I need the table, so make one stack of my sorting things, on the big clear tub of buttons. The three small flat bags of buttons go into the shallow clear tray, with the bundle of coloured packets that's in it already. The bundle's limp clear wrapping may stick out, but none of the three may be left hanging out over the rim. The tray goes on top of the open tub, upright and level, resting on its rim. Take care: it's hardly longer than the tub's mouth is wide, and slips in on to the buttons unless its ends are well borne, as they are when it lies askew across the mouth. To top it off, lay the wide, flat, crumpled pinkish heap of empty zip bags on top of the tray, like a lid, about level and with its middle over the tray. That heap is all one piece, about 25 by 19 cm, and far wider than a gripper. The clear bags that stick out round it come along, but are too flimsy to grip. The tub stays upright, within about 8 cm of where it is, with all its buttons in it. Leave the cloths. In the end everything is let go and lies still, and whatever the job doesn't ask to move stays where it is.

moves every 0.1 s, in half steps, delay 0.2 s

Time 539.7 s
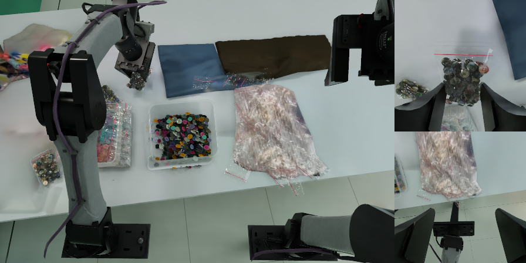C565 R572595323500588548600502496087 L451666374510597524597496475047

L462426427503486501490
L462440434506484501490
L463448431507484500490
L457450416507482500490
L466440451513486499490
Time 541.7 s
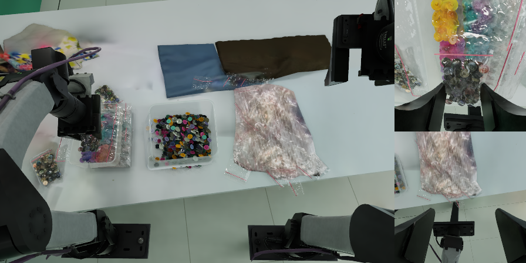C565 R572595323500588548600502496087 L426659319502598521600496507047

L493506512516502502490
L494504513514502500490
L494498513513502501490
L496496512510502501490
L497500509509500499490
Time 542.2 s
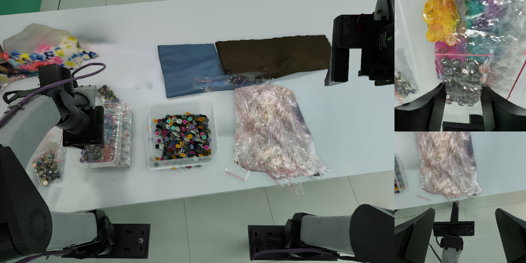C565 R572595323500588548600502496087 L425666316502598522600497507047

L497504509509500499490
L498508508507500500490
L498510508507500500490
L498506508506500498490
L498502508
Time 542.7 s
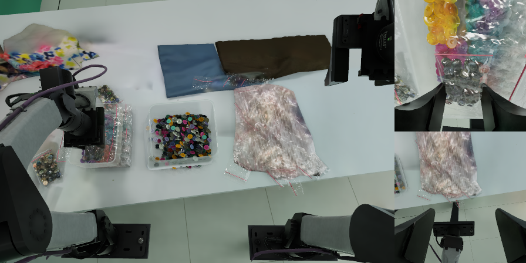C565 R572595323500588548600502496087 L425668317501597523600497507047

L498498508
L498498508
L498498508
L497498507
L497498507
L497498507
L497498507
L497498507
L497498507
L497498507
L497498507
L497498507
L497498507504500500514
L497498507504500500512
L497498507504500500511
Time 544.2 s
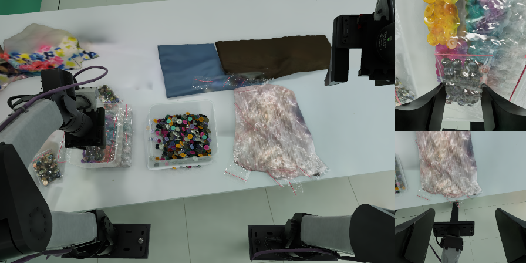C565 R572595323500588548600502496087 L425669317501597524600497507047

L498498504
L498496504
L498494504
L499470503
L499444503
L498406511
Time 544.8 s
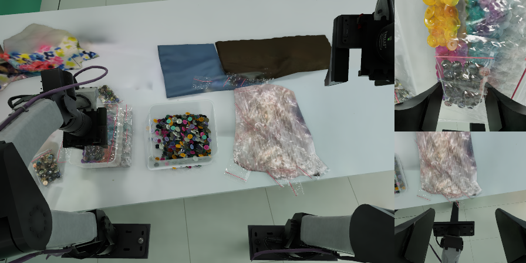C565 R572595323500588548600502496087 L425669317501597524600497507057

L498370518504498500500
L498384542504486500508
L500420548499476498508
L504460540491470497505
L503484546485466495507
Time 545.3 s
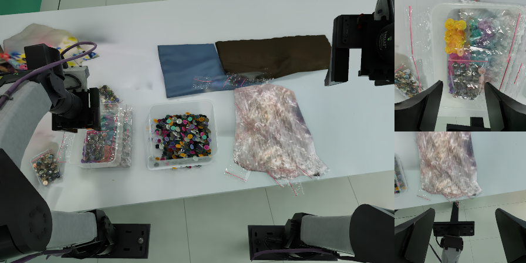C565 R572595323500588548600502496087 L423655327500595532600498509063

L504484554488462496507
L501476564493462500500
L500472569496460500507
L500474569496460500507
L499476565494460502500
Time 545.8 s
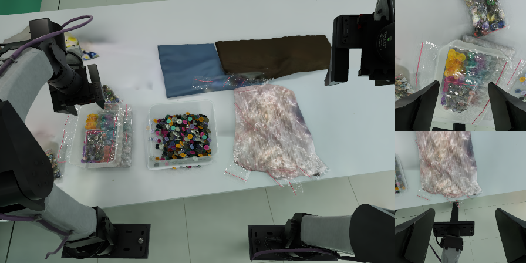C565 R572595323500588548600502496087 L422655341497596529596495527073

L501478564493460500507
L501480561491460501506
L503480556491462501500
L505482526491472501500
L506494506488478500500
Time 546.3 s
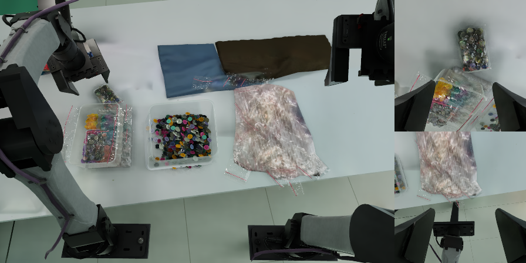C565 R572595323500588548600502496087 L420655360492595529588493547083

L508504497488482500500
L506508506491484501500
L505508504492486503500
L507504500495490503500
L507496500496494505500
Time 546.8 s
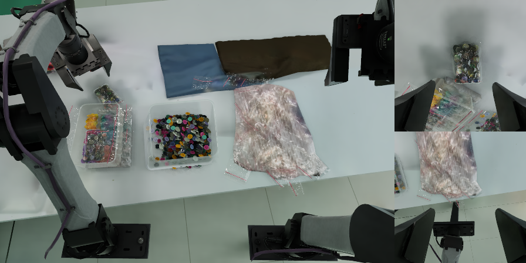C565 R572595323500588548600502496087 L419659365490596525582494557083

L506496498498496504500
L506500498
L506506498
L507512496495496503500
L506510494495496503500
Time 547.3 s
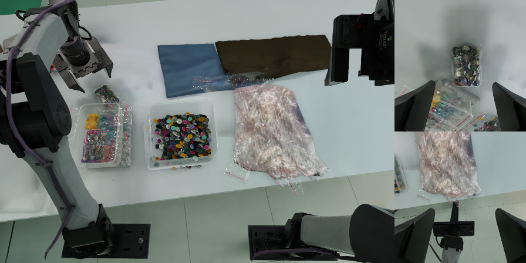C565 R572595323500588548600502496087 L420661365489596524581494559083

L506504494495496503500
L506500494
L507496496
L507496496
L506496494
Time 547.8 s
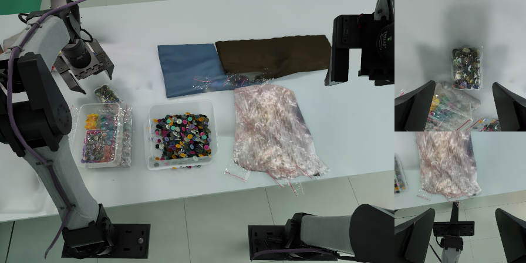C565 R572595323500588548600502496087 L420663365489596524580495559083

L506496494
L503494493
L501494494
L500494496
L501494497
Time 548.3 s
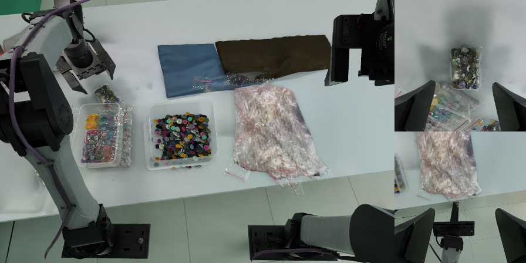C565 R572595323500588548600502496087 L420663365487596524580496560083

L501494497
L502496499
hold
hold
hold
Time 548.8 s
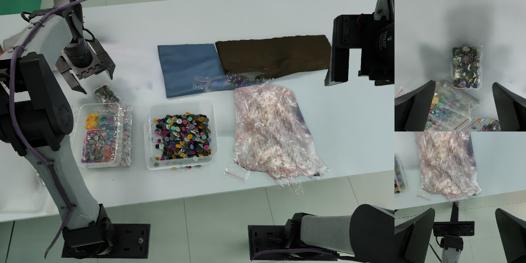C565 R572595323500588548600502496087 L420662365487596523579497561083

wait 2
L501522502497500495500
L504542502492498491500
L504542502490498492500
L504546500492496491500
L503536498496498493500
L503530501500498493500
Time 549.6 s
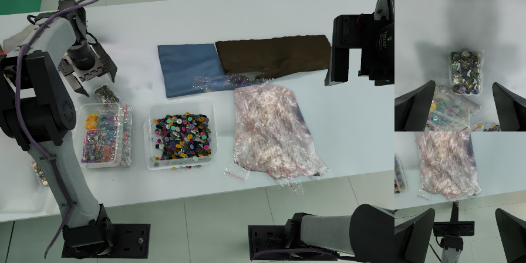C565 R572595323500588548600502496087 L420668365488598518579499561083

L503530501501498494500
L503534501501498494500
L503536498501498494500
L503538501501498494500
L503538501503498493500
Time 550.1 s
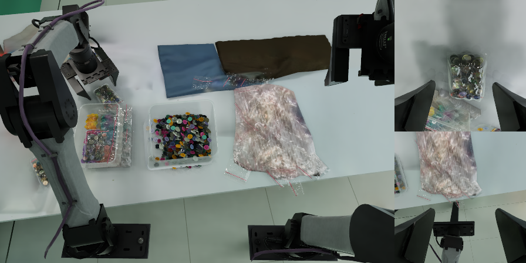C565 R572595323500588548600502496087 L420671364488598516579500562083

L502538503504498495500
L501534502504500495500
L502528503504500495500
L502522503504500495500
L502520503504500495500
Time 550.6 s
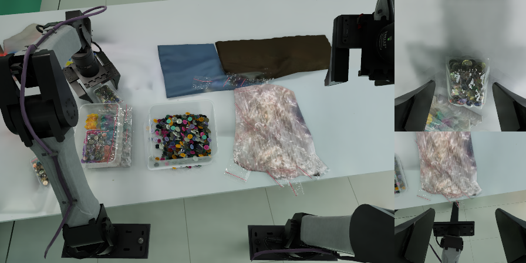C565 R572595323500588548600502496087 L421675364488598515579500562083

L503520501501500494500
L502520499
L502516499
L503512501
L502512499
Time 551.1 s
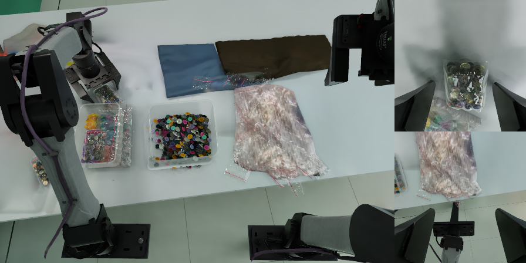C565 R572595323500588548600502496087 L421676364489598516579499562083

L502510499
L499510498
L498510497
L498510497
L498510497
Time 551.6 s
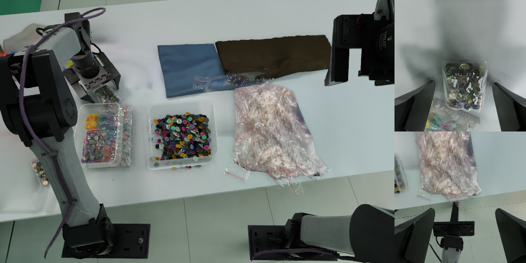C565 R572595323500588548600502496087 L421676365491598517578496562083

L498510497
L498510497
L498508497
L498508497
L498510497
L498510497499500503460
L498510497499500503460
L498508497499500503460
L498508494497500502460
L498508494497500502460
L498508494497500502460
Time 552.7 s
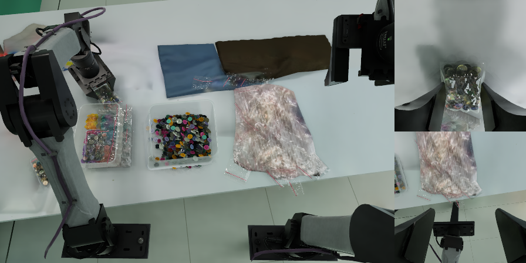C565 R572595323500588548600502496087 L421676365491598518579496562047

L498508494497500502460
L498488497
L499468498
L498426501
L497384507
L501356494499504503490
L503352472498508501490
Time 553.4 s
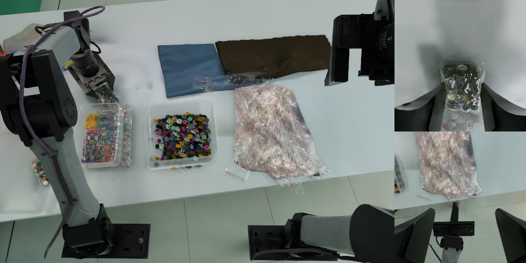C565 R572595323500588548600502496087 L421673366491598518579496562047

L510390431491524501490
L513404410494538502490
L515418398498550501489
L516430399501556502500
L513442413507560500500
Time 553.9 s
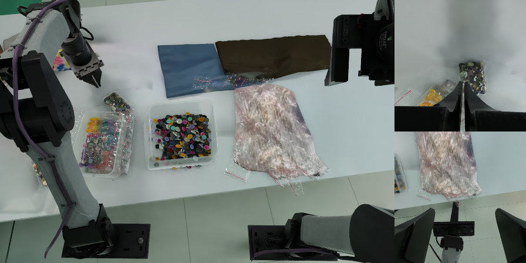C565 R572595323500588548600502496087 L421660361493598516584497554001

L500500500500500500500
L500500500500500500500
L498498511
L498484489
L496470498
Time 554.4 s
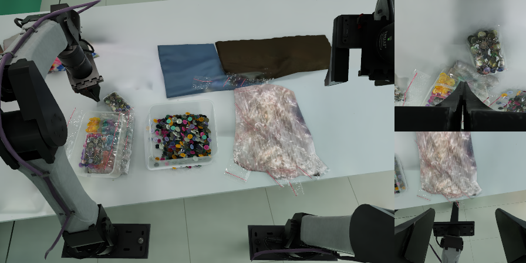C565 R572595323500588548600502496087 L424661350497599512592498540000

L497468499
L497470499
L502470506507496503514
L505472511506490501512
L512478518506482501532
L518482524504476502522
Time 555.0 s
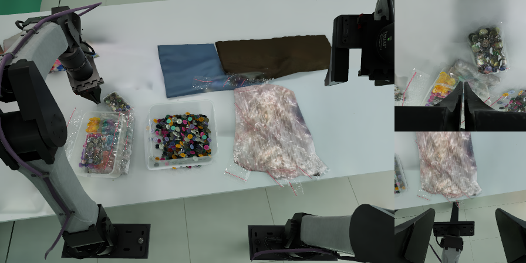C565 R572595323500588548600502496087 L424661349497599512591498541007

L525488524503474501535
L524494523500472500522
L516504514496476500513
L511510510494478502522
L510518508492480503521
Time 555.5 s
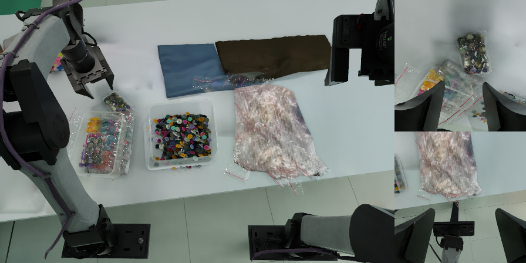C565 R572595323500588548600502496087 L427656355496598518586494551055

L513522508489482502513
L512522507491484501500
L510522508491484501510
L509520506492484503510
L506520506492488503506
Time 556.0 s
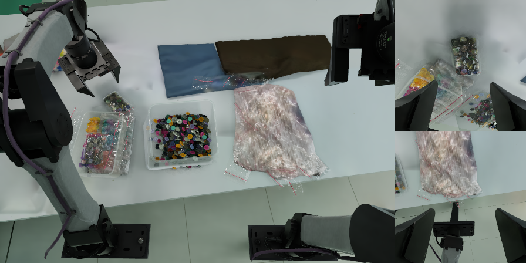C565 R572595323500588548600502496087 L430655357495598519580493560078

L504522502491492504500
L502522499489496502500
L501522497489496502500
L501522497489498502500
L501522497489498502500
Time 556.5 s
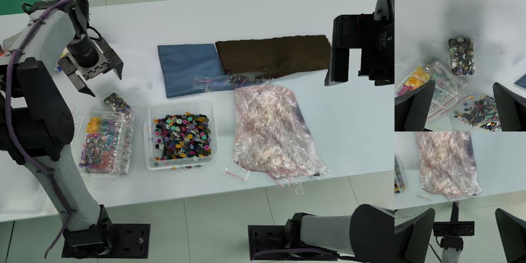C565 R572595323500588548600502496087 L431655358494598519577492563085

L501520497492498503500
L501512494
L501502497
hold
hold
